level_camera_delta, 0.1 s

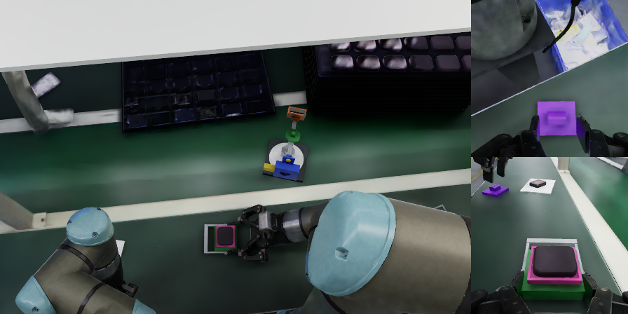R -7 1007 248, -81 59 -1, -2 -1 100, 67. L -291 974 97, -10 95 -29, -95 0 33, 46. Camera 1024, 0 90 43, 100 0 0

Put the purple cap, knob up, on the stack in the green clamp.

R500500500500500500491 L499506497500500500501
